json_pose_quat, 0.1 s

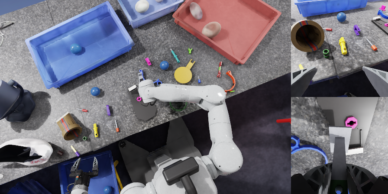R 515 -45 134, 38 -1 -93, 10 99 3, 20. L 249 410 126, 75 -31 -59, -36 -93 2, 79. Camera 191 77 1257, 22 -10 -97, -41 -91 0
{"right": {"position": [0.515, -0.045, 0.134], "rotation": [0.193, 0.052, 0.980, 0.005], "gripper": 0.020}, "left": {"position": [0.249, 0.410, 0.126], "rotation": [0.094, 0.877, -0.159, 0.443], "gripper": 0.079}}

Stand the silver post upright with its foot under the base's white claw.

{"right": {"position": [0.520, -0.024, 0.131], "rotation": [0.179, -0.012, 0.984, -0.006], "gripper": 0.000}}
